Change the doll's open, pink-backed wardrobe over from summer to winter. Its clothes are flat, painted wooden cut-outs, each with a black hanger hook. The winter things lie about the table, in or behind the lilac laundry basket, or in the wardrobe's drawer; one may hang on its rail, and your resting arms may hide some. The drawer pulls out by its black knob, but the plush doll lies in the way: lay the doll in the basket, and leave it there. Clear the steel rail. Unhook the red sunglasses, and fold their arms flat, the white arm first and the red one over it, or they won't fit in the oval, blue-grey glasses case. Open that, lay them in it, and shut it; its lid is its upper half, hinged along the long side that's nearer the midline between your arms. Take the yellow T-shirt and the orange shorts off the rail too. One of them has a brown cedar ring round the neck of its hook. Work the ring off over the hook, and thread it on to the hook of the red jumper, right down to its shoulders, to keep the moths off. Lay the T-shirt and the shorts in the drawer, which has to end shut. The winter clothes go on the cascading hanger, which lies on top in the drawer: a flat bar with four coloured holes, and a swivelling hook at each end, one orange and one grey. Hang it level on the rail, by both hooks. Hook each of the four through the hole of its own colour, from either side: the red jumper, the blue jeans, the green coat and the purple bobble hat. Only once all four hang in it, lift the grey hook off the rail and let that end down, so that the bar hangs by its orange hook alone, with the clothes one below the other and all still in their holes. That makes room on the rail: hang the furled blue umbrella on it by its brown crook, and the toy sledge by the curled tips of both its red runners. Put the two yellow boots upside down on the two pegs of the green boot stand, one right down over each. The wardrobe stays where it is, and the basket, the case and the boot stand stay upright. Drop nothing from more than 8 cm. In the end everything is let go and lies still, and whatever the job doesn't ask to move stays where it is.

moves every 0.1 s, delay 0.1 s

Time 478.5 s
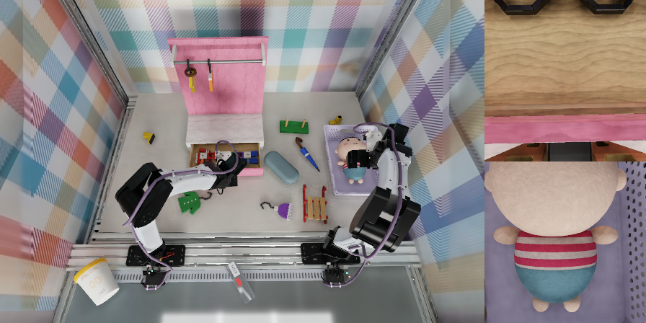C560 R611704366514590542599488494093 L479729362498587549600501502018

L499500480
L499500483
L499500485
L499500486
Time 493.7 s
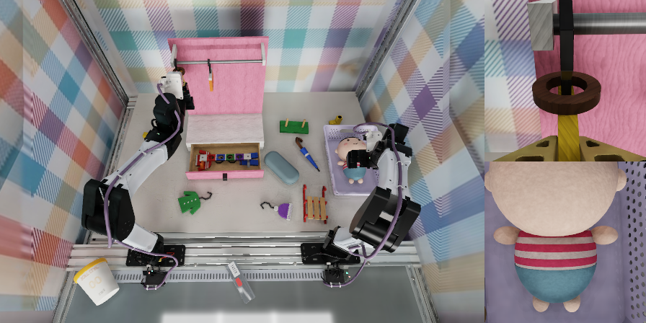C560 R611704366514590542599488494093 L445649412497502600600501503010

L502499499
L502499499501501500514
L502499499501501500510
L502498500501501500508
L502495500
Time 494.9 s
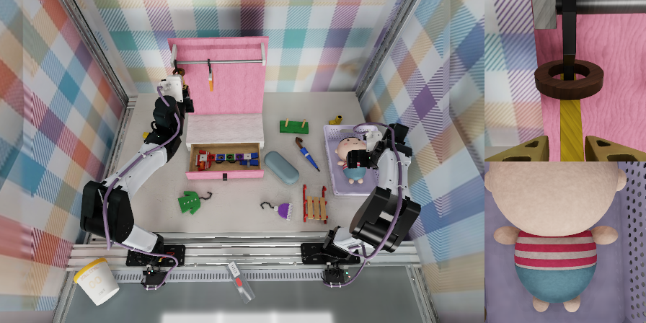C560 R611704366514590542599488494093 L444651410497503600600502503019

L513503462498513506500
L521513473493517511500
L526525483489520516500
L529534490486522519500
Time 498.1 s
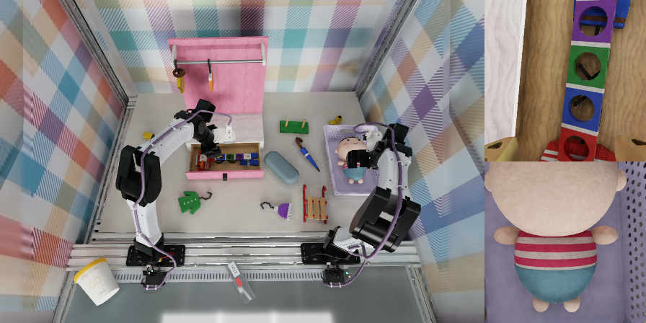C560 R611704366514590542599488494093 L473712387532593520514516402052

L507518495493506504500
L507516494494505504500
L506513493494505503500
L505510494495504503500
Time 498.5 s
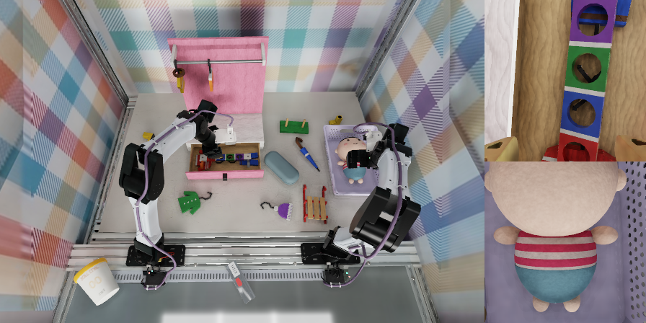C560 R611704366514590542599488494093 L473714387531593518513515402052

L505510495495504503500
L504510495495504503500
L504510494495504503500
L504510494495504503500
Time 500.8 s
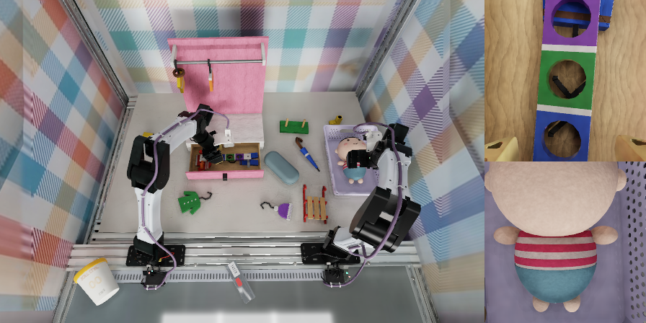C560 R611704366514590542599488494093 L475724385543590499511493401052

L509510498496501496500
L509509499497501497500
L508508500498501497500
L509507500498501497500
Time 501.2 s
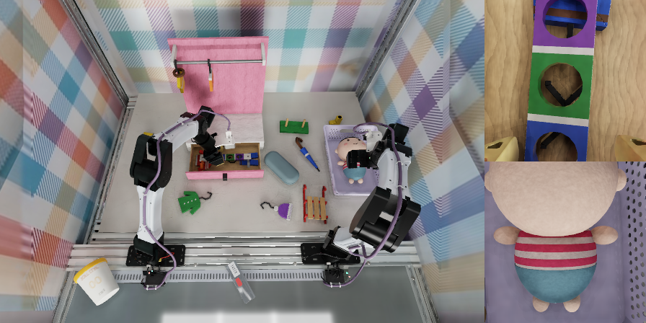C560 R611704366514590542599488494093 L476727384543590495510489401052

L509506501498501497500
L509505501499501497500
L507503502499501497500
L505501502500500497500
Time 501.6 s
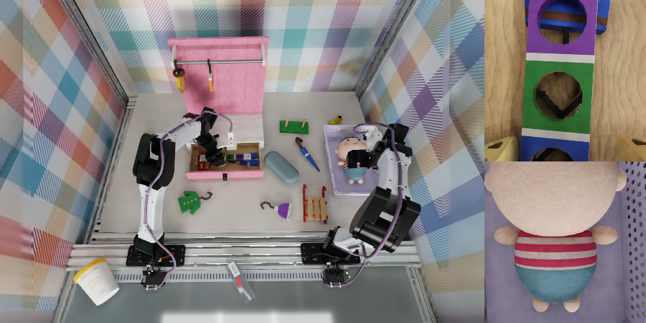C560 R611704366514590542599488494093 L477730383543590492509487401052

L505500503500500497500
L504500503501500496500
L504500503501500496500
L505500503501500496500
L504500502500500497500
L504500502500500497500
L504500503501500496500
L504500503501500496500
L504500503501500496500
L504500502500500497500
L504500502500500497500
L504500502500500497500
L504500502500500497500
L504500502501500497500
L504500502501500497500
L504500502500500497500
L504500501500500497500
L504500502500500497500
L504500502500500497500
L504500502500500497500
L504500502500500497500
L504500502500500497500
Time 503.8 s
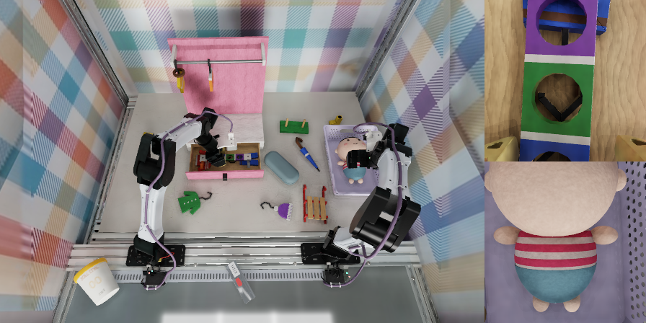C560 R611704366514590542599488494093 L477730383543590492509487401052

L503500502
L502501502
L501503502
L501502502
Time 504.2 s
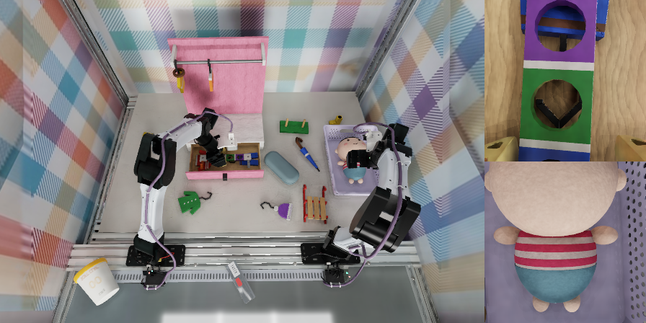C560 R611704366514590542599488494093 L478730383545589491508486401052

L500502502
L500502502500500500460
L499502502500500500460
L499502500500500500464
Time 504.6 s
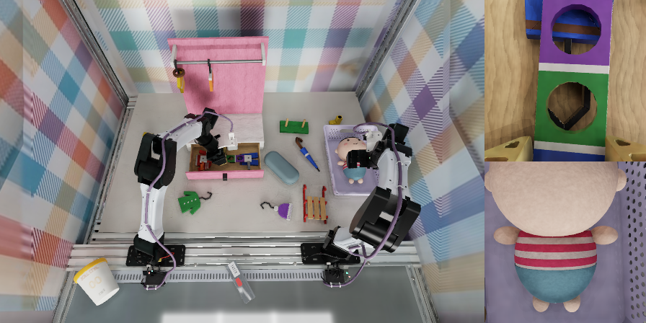C560 R611704366514590542599488494093 L479730384546589492508487401037

L498502499500500501464
L499502498500500501464
L498502498
L497502498
L497502498
L497502498
L498502498
L498502498
L498502498
L498502498
L498502498
L497502498
L497502498
L498502498
L498502498
L498502498
L498502498
L498502498
L498502498
L498502498
L498502498
L498502498
L498501498
L498502498
L498502498
L498502498
L498501498
R489491502504500507484 L498488498
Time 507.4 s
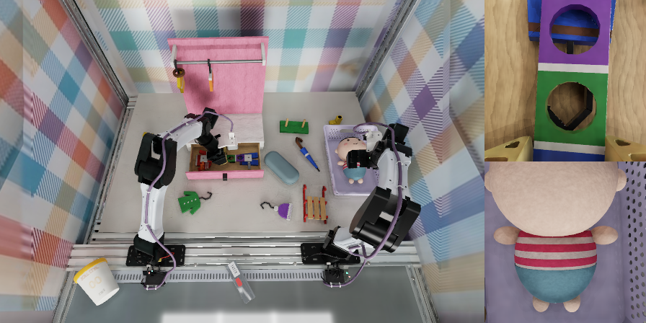C560 R611704366514590542599488494093 L479730384546588492508487401037

R479481504508499514484 L498474498
R473475505510499519492 L499460498
R471471505511499520500 L499445498
R473471504510500520500 L500435500
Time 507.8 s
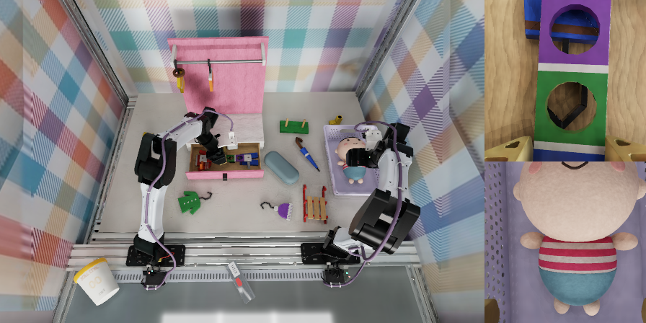C560 R605699367502588548600500496078 L479727384545589491508485401037

R479479502507500516500 L499443498
R476476502508500518500 L503447484502497493490
R471472503510500522500 L508449471502494487490
R465464504512500526500 L514454463500491481490
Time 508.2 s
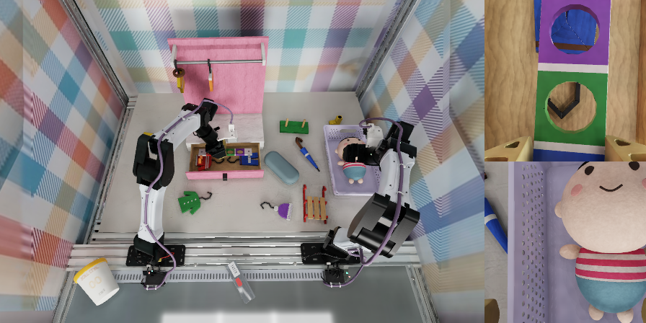C560 R599695368488583554599516497078 L478718381546588491509485402037

R462460505514499528500 L524456467499488476490
R461459505514499529500 L528455477494488476490
R460460504514499530500 L528452484488488478490
R459461503513498530500 L526446489484488480490
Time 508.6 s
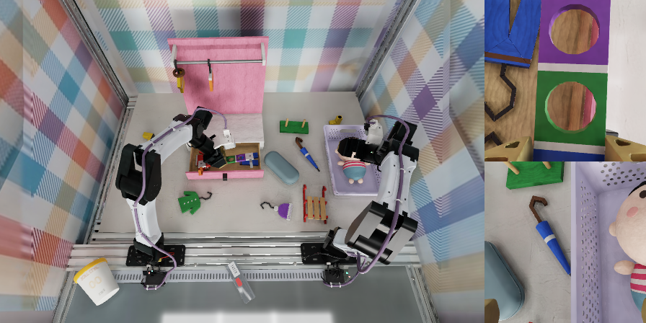C560 R589684370470570564592539500078 L482711371560580490517476404037

R457462502513497530500 L522442487481489482490
R456466500513497531500 L521436487480489482490
R454468499512496531500 L519434484478490483490
R454467497512496531500 L517436480476490484490
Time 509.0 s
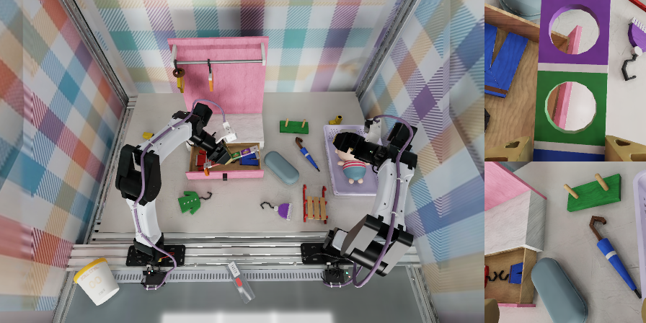C560 R577675369454552572578562506078 L487702369571569485523457412037

R455465496512495531500 L515437479475491484490
R455466494512495530500 L515437478475491484490
R456466492511495530500 L514436479475491484490
R468471495509496522500 L511444482481493487490
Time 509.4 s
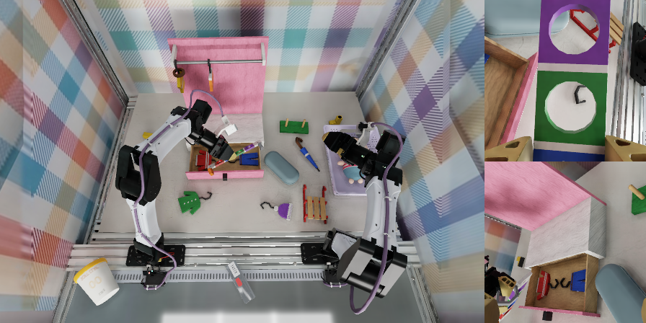C560 R565669367441533574561578513078 L490694366578559477525438425037

R470470493509496521500 L511441483483493487490
R469470491508497522500 L512438482483493486490
R471477490507497519500 L511441483486494487490
R471475488507498520500 L512438482486494486490
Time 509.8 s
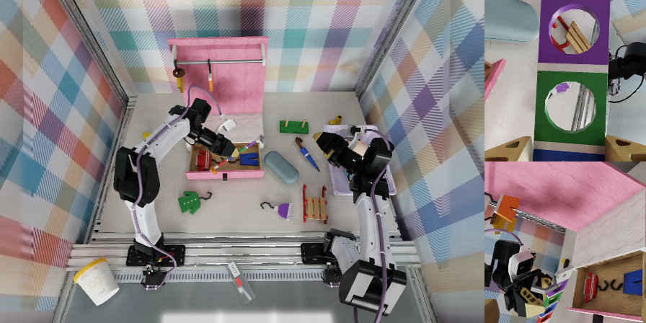C560 R553664363432515572542589520078 L492686363583549474526424441037

R472474488507500521500 L513438482485494485490
R475479489506500519500 L512442483486494486490
R476477489506501520500 L512439483487494486490
R478475490507503520500 L513435483487493486490
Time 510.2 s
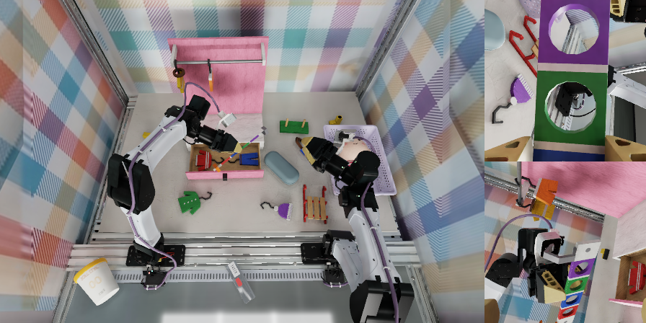C560 R541659357426499568522594525078 L496674359589538475524413456037

R477477488506502520500 L513434484488493486490
R479476488506503521500 L513430483490493486490
R481476490506505521500 L513428485492493486490
R483478492506505521500 L511431486493494487490
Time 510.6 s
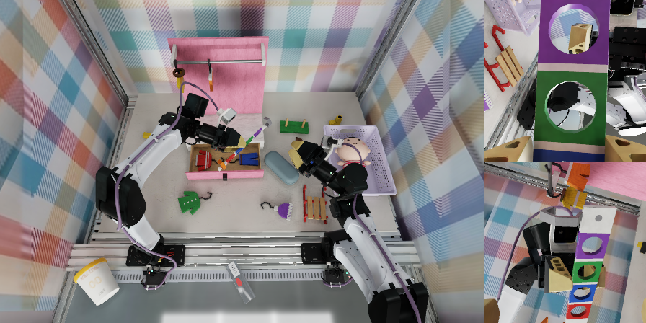C560 R531656352424487563506596527078 L499663356593529479522407469037

R491480495505506518500 L509440488495495488490
R495480505504507514500 L505454491498497491490
R496480510503506510500 L502467493501499493490
R493484512502505507500 L500474494503500495490
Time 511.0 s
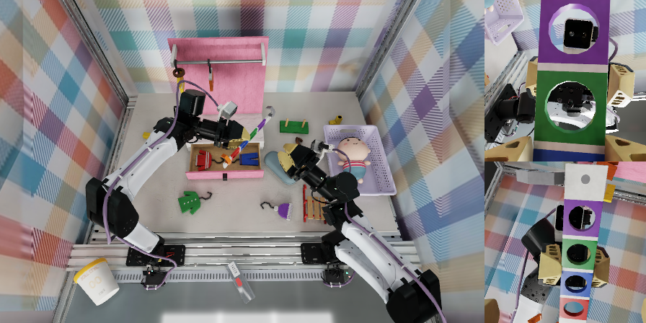C560 R523653349426476563494596528078 L502652354596521483517404479037

R494482510502504506500 L499477493504500495490
R495475506505503507500 L499478493505501495490
R497472505506502507500 L499478493505501495490
R497472504506502507500 L498478492506501495490
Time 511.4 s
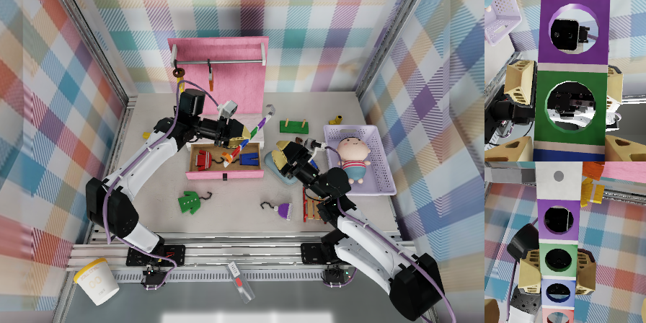C560 R520655352426479564494597524078 L503652355596520483517403480037

R497474504505502507500 L498478492506501495490
R496475503505501506500 L498478492506501495490
R497476503505501506500 L498478492506501495490
R500477502505502506500 L498478492506501495490
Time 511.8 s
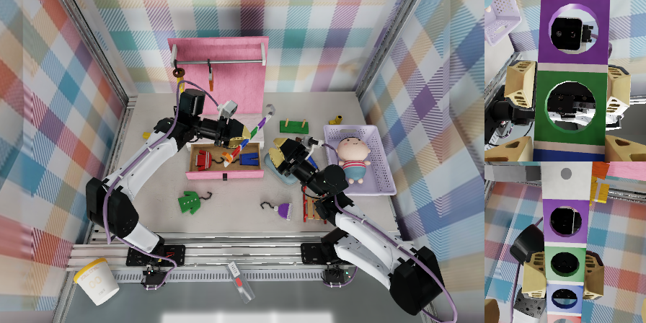C560 R518653353426479564493597524078 L503652355596520483517403480037

R502478501505502506500 L498478492506501496490
R503479500506502506500 L498478491506501496490
R503479500506502505500 L498477491506501496490
R503479500506502505500 L498477491506501496490
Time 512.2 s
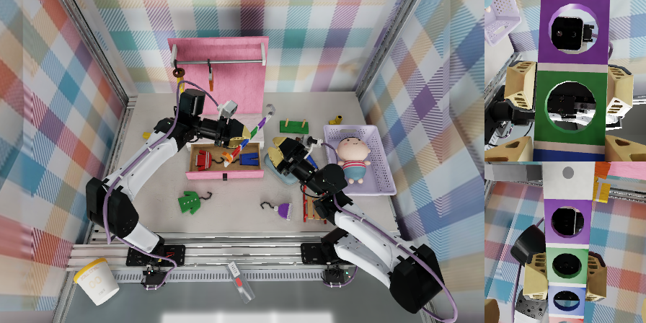C560 R517653354426479563492597524078 L503652355597520483517403481037

R503480501505502505500 L498477491506501496490
R503480501505502505500 L498477491506501496490
R503481501505502505500 L498477491506501496490
R503481501505502505500 L498478492506501496490
R503481501505502505500 L499482494505501496490
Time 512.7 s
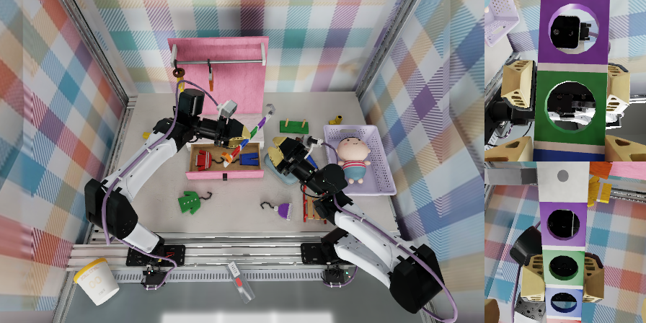C560 R517653354426479563492597524078 L502650354597519483516404479037

R503481501505502505500 L500488498504501497490
R503481501505502505500 L501492500502501498490
R503483500505502504500 L501493500
R502487500504501503500 L501493500
